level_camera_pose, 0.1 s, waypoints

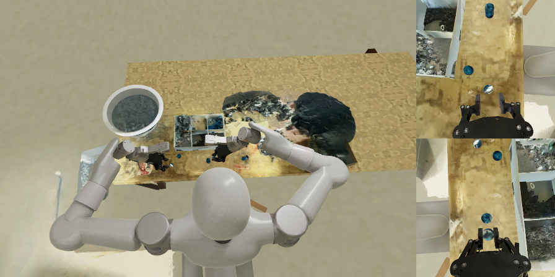R 24 1100 470, -56 83 -2, -4 0 100, 19. L -220 1111 443, 56 82 10, 18 0 -98, 33. Camera 1158, -1 89 46, 100 1 0
R506775368444583498496500600019 L445778361556582510518500402033

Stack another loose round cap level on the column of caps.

R503775367443582497495500600010 L447780361556582510519500402033
